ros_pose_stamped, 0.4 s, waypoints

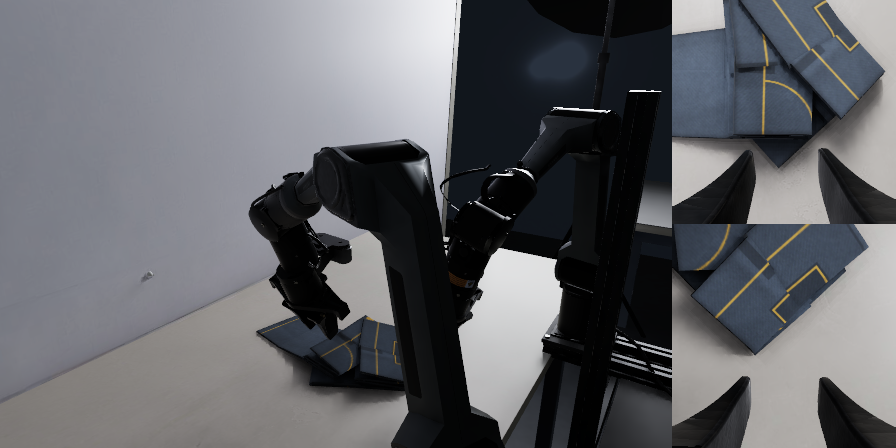R 169 -16 96, 33 -10 -94, -23 -97 2, 43. L 322 74 112, -7 -41 -91, -99 17 1, 40. Camera -127 648 513, 56 -77 -30, -81 -59 0
right_pose: {position: {x: 0.1686, y: -0.0157, z: 0.0957}, orientation: {x: 0.979, y: -0.113, z: 0.170, w: 0.030}}
right_gripper: {position: 0.0428}
left_pose: {position: {x: 0.3221, y: 0.0745, z: 0.1121}, orientation: {x: 0.632, y: -0.746, z: 0.134, w: 0.163}}
left_gripper: {position: 0.0396}

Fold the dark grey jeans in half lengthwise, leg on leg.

right_pose: {position: {x: 0.1693, y: 0.0025, z: 0.1082}, orientation: {x: 0.969, y: -0.125, z: 0.212, w: 0.025}}
right_gripper: {position: 0.0440}
left_pose: {position: {x: 0.3216, y: 0.0741, z: 0.1144}, orientation: {x: 0.630, y: -0.747, z: 0.137, w: 0.163}}
left_gripper: {position: 0.0406}
